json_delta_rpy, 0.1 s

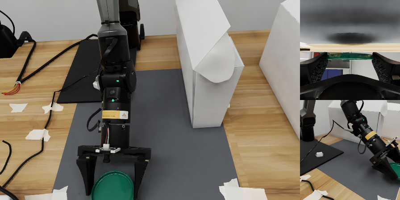R 520 14 37, 84 -5 -54, 6 100 -1, 86. Camera 636 122 446, -64 -8 -77, -2 100 -8

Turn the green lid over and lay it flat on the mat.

{"arm": {"position": {"x": -4.6, "y": 1.1, "z": 2.6}, "rotation": {"roll": 2.4, "pitch": 1.2, "yaw": -1.3}, "grip": 0.85}}
